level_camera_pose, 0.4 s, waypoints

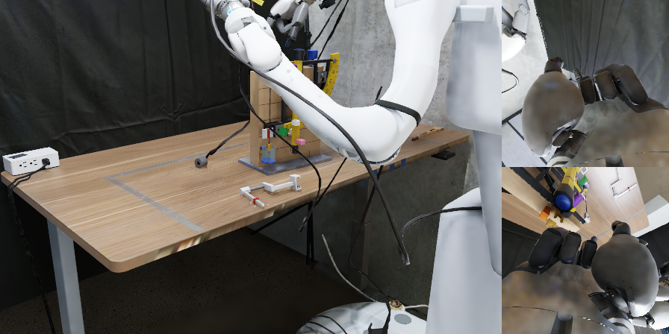R 79 130 1380, 1 98 -19, 77 -13 -62, 44, tips -85 -137 224, -81 -190 225, -38 -138 130, -17 -140 127, 0 -149 119. L -38 11 1343, 12 36 93, -77 -56 31, 30, tips -56 151 219, -57 192 220, -22 149 125, -2 151 121, 15 158 110. Camera 496, 0 32 95, 100 0 0
R520532595501598481577487438044t500500500i500500500m500500500r500500500l500500500 L490503586512536593423444531030t500500500i500500500m500500500r500500500l500500500

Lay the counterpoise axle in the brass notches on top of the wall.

R518541585500599483580490440042i500501500 L486492585504538593432433530030
